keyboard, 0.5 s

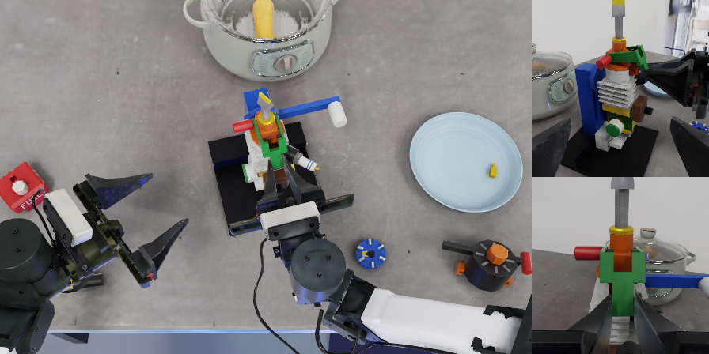R 16 675 320, -24 5 97, 97 -3 25, 16. L -136 657 259, 78 13 62, 62 -1 -78, 80. Camera 878, 0 91 41, 100 0 0

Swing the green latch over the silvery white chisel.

R> a1 r28 s1 k15 l4 x16
